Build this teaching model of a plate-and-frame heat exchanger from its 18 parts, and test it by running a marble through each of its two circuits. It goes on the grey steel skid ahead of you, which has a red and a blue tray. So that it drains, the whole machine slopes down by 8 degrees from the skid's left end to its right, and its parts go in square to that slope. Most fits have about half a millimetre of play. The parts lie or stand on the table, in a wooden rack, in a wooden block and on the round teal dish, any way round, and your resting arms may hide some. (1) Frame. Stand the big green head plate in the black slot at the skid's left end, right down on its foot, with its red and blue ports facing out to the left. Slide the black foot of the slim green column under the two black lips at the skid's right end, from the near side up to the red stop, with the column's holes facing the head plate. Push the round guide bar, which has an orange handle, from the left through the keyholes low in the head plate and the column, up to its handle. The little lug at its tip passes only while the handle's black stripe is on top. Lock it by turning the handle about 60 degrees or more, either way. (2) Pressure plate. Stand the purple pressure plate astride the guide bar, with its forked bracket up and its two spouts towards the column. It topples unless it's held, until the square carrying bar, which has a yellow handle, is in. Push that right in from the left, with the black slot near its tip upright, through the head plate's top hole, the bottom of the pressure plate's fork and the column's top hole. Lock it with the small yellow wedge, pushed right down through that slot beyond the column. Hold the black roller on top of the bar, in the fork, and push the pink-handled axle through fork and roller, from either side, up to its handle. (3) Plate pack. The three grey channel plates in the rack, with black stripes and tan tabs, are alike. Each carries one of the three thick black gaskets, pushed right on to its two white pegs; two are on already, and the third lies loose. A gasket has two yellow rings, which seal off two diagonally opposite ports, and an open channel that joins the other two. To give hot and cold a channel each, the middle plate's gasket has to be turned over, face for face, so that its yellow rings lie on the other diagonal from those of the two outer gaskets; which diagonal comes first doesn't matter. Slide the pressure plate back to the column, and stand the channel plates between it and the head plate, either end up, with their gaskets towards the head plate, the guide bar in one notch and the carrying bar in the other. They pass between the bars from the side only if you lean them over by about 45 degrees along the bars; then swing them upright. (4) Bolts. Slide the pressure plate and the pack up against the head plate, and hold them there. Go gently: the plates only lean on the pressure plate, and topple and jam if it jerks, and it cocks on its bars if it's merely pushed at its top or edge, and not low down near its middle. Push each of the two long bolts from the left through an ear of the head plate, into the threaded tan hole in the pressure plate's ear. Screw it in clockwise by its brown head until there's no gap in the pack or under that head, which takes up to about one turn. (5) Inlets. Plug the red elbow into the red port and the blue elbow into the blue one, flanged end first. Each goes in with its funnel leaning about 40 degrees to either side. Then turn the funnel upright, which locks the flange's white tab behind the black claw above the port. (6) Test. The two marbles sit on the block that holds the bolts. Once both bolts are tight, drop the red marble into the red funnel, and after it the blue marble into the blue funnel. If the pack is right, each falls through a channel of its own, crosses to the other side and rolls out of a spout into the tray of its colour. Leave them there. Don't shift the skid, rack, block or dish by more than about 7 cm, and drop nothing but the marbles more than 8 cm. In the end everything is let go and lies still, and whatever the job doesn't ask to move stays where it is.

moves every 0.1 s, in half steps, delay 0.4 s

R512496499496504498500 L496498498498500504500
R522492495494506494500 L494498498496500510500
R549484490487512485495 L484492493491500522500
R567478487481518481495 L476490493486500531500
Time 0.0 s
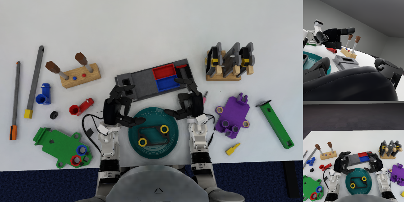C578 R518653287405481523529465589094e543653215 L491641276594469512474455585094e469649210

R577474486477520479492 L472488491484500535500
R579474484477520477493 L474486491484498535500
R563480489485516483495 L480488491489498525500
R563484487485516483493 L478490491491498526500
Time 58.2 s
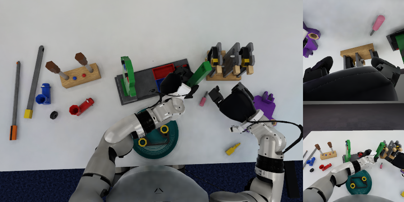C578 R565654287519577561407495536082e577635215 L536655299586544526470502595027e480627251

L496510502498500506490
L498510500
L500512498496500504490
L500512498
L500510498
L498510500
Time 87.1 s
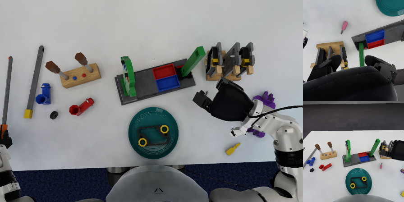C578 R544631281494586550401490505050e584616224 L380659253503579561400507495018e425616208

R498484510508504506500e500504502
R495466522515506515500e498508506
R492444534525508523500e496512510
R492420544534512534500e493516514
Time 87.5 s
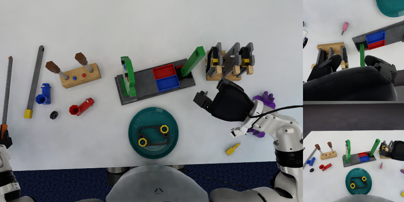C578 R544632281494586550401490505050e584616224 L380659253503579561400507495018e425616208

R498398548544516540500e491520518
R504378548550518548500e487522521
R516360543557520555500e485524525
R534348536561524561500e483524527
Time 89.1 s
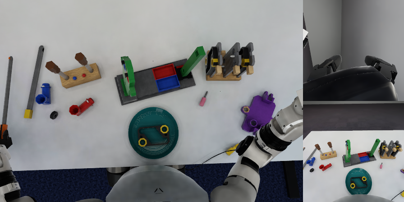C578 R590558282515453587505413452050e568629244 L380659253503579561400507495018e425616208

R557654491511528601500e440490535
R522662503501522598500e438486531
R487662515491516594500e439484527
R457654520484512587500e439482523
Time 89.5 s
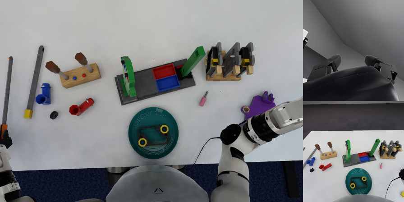C578 R613574273558459570540440431050e559629250 L380659253503579561400507495018e425616208

R433640523478506581500e441480517
R413622522472502575500e443478515
R403602521469498567500e447478511
R395582517467492558500e450478508
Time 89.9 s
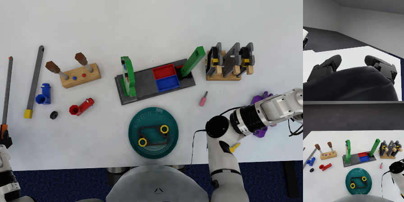C578 R618611274580512559560480423050e547626256 L380659253503579561400507495018e425616208

R397564513467488550500e454480504
R402546507468486540500e458482502
R412528504470486533500e462482500
R424514502475486525500e468484500
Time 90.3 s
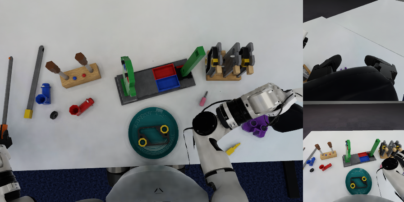C578 R604633277565553555566497425050e538623258 L380659253503579561400507495018e425616208

R440502501479488517500e474486499
R458494502486488509500e480488499
R474486507494490502500e486490499
R490478508498494494500e490494500
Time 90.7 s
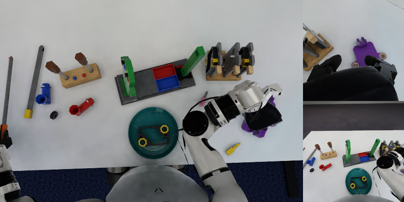C578 R585647278538581545571506430050e531621258 L380659253503579561400507495018e425616208

R500474508500496490500
R504470510503496488500
R504472510503496488500
R506470510503496488500
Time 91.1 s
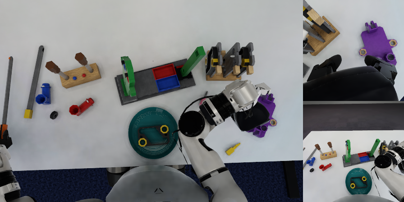C578 R579650277528587540573508432050e528620258 L380659253503579561400507496018e425616208

R506470510503496488500
R504476510502496490500
R504484504502498492500
R502492500
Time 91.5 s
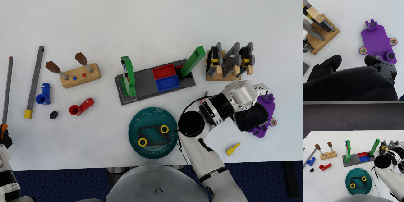C578 R578650277528588539573507432050e528620258 L380659253503579561400507496018e425616208

R502496500
hold
hold
R502508502498498498500
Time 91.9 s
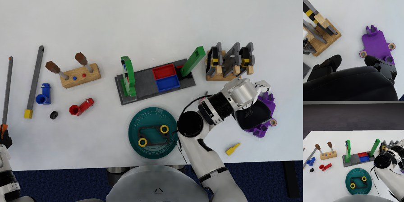C578 R579646278532585541574505433050e528619258 L380659253503579561400507495018e425616208

R502516504498494498500
R506530510498488494500
R505536514498484492500
R503528516500486492500
R501524516502486494500e490506496
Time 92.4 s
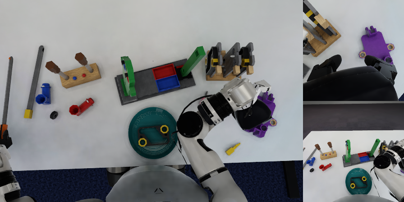C578 R579647278532585541575504434049e528620258 L380659253503579561400507495018e425616208

R501522514502488494500e490502496
R506522506496490492500
R506520504498492494500
R504520504498494496500
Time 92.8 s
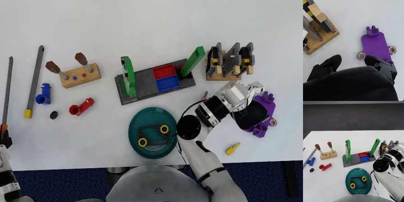C578 R580652279532585542580499439049e528625256 L380659253503579561400507495018e425616208

R502512504
R502510506500496498500
R502516504500496498500
R502516504500494498500
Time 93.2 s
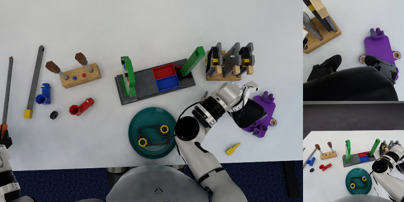C578 R581656281533584544583496444049e527626255 L380659253503579561400507495018e425616208

R500508504e494496500
R498504504e494492502
hold
R500502496
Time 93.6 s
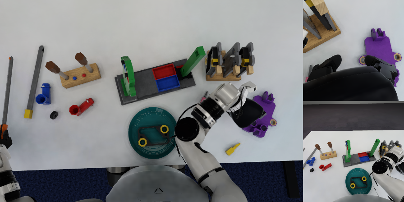C578 R581659281534584544584494447049e527627255 L380659253503579561400507495018e425616208

R500500498
hold
hold
hold
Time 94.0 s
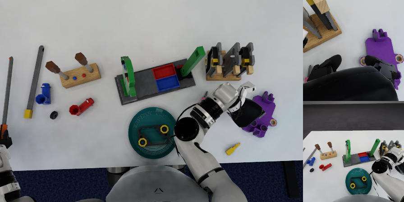C578 R581659282533583545585494448049e526626255 L380659253503579561400507496018e425616208

hold
hold
hold
L500496498502504500490
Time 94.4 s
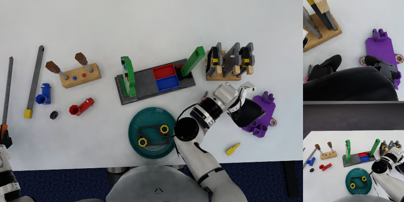C578 R581659282533583545585494448049e526626255 L380659253503579561400507496018e425616208

L502494494504510498490
L506484490512520497490
L508474490520528495490
L512466493526534497490
L512460501530536497490
L514456507530538501490
L514456509528540505490
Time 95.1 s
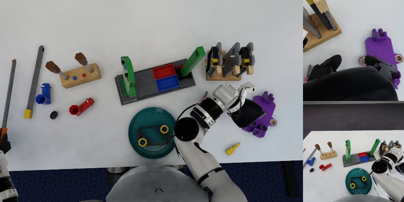C578 R581659282533583545585494448049e526626255 L380658249510578562401509504018e425614203

L513458511526538509490
L515462513525538511490
L515466515523536513490
L515468515521534515490
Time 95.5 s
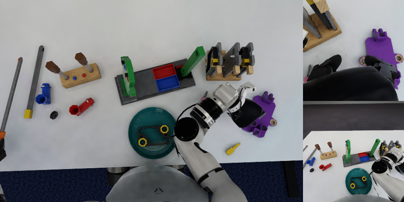C578 R581659282533583545585494448049e526626255 L382653248523569568403508525018e426612197

L517470521519532517490
L519472525519532519490
L521476529517532523490
L523482529513532523490
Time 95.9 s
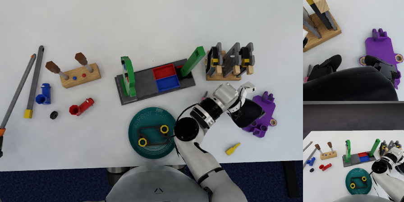C578 R581659282533583545585494448049e526626255 L385647251536562570412497548018e427612195

L525488529511530525490
L527492531511530525490
L530496536511530527490
L530498536509530526490
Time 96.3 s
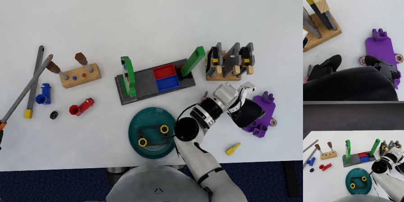C578 R581659282533583545585494448049e526626255 L388641257542559569425480563018e427613196

L534504536507528528490
L536510536507526528490
L540516534507526528490
L539520530505524526490
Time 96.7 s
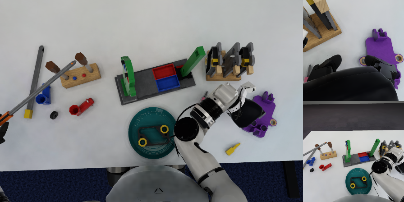C578 R581659282533583545585494448049e526626255 L393639264545562564444464574018e426615200

L529518521503516520490
L525518515501512516490
L523516513503510512490
L527512515504512510490
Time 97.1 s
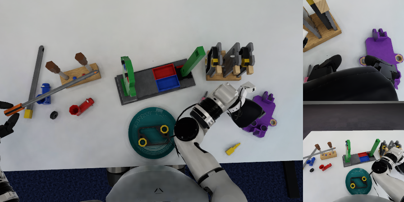C578 R581659282533583545585494448049e526626255 L400640271543568559465452581018e426617205

L523510513504510508490
L519508511504508506490
L514506509504504502490
L514504509504504502490
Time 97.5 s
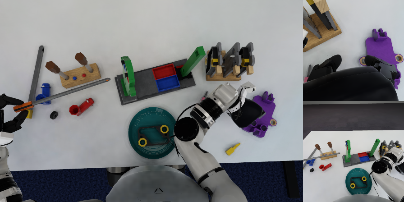C578 R581659282533583545585494448049e526626255 L403643273539573556477449583018e426618206

L516506509504504502490
L517506511504506504490
L514506509
L508502506
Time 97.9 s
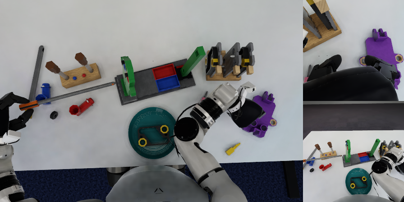C578 R581659282533583545585494448049e526626255 L406644274538575554483448584018e426619207

L506498504
L504498504
L504498504
L504498502
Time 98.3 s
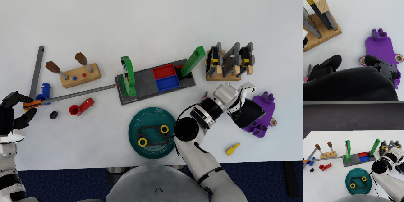C578 R581659282533583545585494448049e526626255 L408646275536577553488448584018e427620208

hold
L502496502
hold
hold
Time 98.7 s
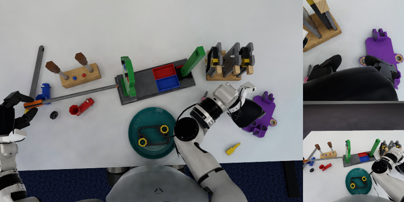C578 R581659282533583545585494448049e526626255 L408646276537576553488447584018e427620208

hold
hold
hold
L500500500496498498490
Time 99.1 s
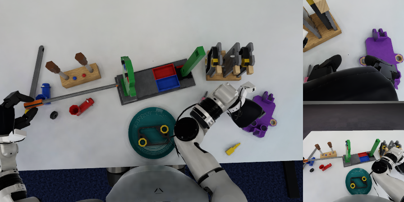C578 R581659282533583545585494448049e526626255 L408645276537575554487446583018e427620208

L500500500490498498490
L502500500480496495490
L502498502472494495490
L504500502464494492490
L506502502460494492490
L506504502458492490490
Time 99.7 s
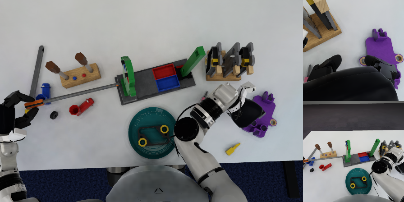C578 R581659282533583545585494448049e526626255 L409646276538577551485451586018e426619207

L506502502458492490490
L504502500456492492490
L502504498456492492490
L500506496462492494490
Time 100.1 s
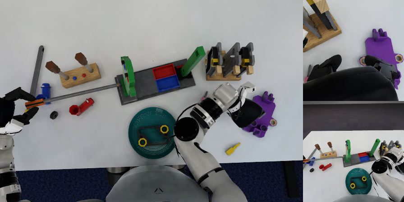C578 R581659282533583545585494448049e526626255 L409645276541584536481469593018e425615208

L498508494468494494490
L494506494478496499490
L490504496488496501490
L490504496494496504490
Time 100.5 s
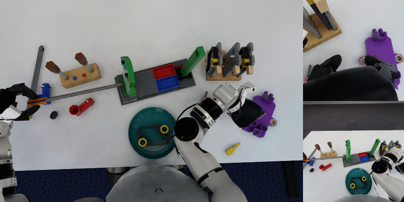C578 R581659282533583545585494448049e526626255 L411645277545588517476493597018e424611212

L490500498
L492498498
L490498498
L492498498
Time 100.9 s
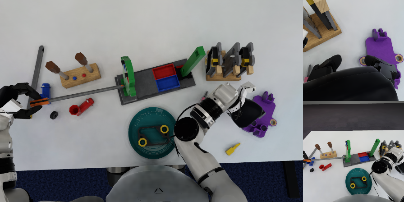C578 R581659282533583545585494448049e526626255 L412646277548587508475505597018e424610215

L496500500
hold
hold
hold
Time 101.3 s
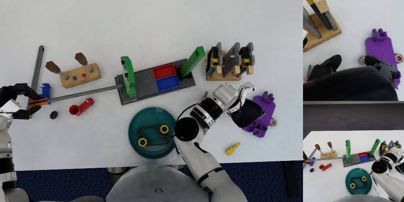C578 R581659282533583545585494448049e526626255 L411646277547588508474506596018e424610215

hold
L500500500500500498490
hold
L502498500500502494490
L506500500502502490490
L506500502502502490490
L506500502502500490490
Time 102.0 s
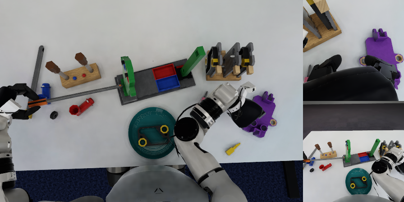C578 R581659282533583545585494448049e526626255 L411646277546588507474506596018e424610215

L504498502502500492490
L504498502502500494490
L504498502
L504498502
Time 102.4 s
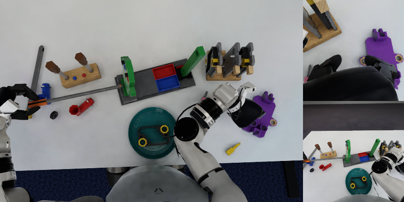C578 R581659282533583545585494448049e526626255 L411646277549587507474507596018e424610215

L502498502
hold
hold
hold
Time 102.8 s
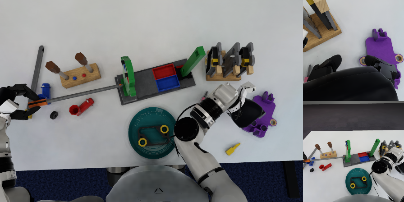C578 R581659282533583545585494448049e526626255 L411646277551586508474507596018e424611215

hold
L502498500
hold
L504498500
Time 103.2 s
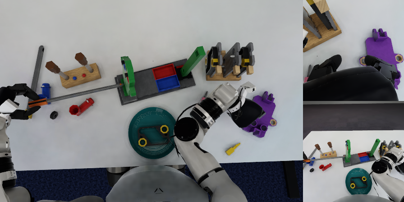C578 R581659282533583545585494448049e526626255 L411646277552585508474506596018e424611215

L504498500
L504498500
L504498502
L504498502
L506498502
L508500502
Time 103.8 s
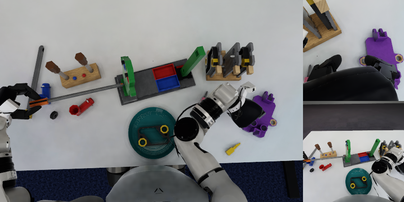C578 R581659282533583545585494448049e526626255 L412645277553585508475506597018e424611215

L508500500
L508502500
L508500502
L510500504
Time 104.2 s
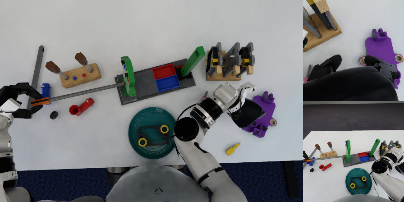C578 R581659282533583545585494448049e526626255 L414645278553585508475506597018e424611215

L512502503
L514502505
L514504503
L510504502
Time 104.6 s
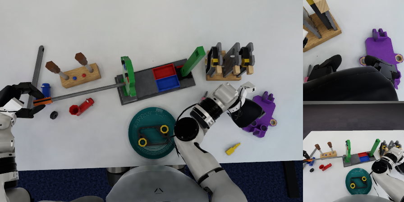C578 R581659282533583545585494448049e526626255 L415646278553585508475506597018e424611215

L508504502
L506504500
L506504500
L504502500
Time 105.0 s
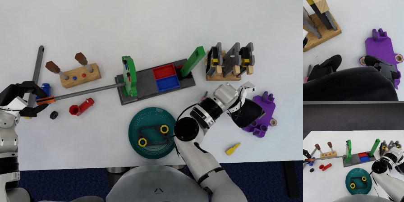C578 R581659282533583545585494448049e526626255 L417645279552585509475506597018e424611215

hold
hold
hold
hold
